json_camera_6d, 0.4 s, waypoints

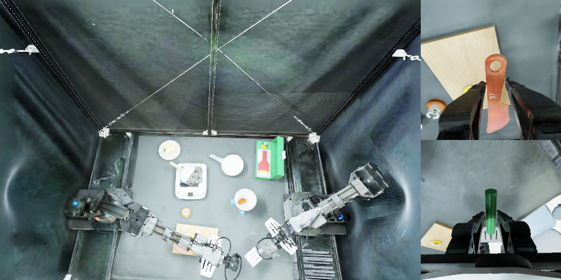R 261 444 1072, -26 61 75, 60 71 -37, 17. L -22 492 1072, -15 38 91, -30 86 -41, 22. Camera 1263, 3 -43 -90
{"right": {"position": [0.261, 0.444, 1.072], "rotation": [0.754, -0.356, 0.552, 0.604, 0.706, -0.370], "gripper": 0.017}, "left": {"position": [-0.022, 0.492, 1.072], "rotation": [0.942, 0.335, 0.021, -0.298, 0.863, -0.408], "gripper": 0.022}}

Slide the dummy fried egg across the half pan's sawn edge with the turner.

{"right": {"position": [0.136, 0.438, 1.050], "rotation": [0.973, -0.090, 0.213, 0.183, 0.864, -0.469], "gripper": 0.000}, "left": {"position": [-0.074, 0.525, 1.030], "rotation": [0.590, 0.740, -0.323, -0.803, 0.496, -0.331], "gripper": 0.000}}
